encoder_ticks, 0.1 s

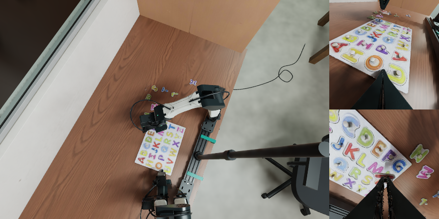R joints 34 104 68 -49 0 -11, 281 -64 75, 9 6 -99, 71 -71 2, 8. L joints 26 94 9 -12 62 89, 155 165 19, 34 -81 -47, -89 -44 13, 0. Camera 166 119 1115, 11 -27 -96, -92 -39 0
2439,3226,2826,1490,2045,1927,8,2340,3117,2146,1914,2752,3059,0

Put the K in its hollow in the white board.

2498,3261,2872,1468,2057,1809,0,2343,3121,2146,1913,2672,3057,0
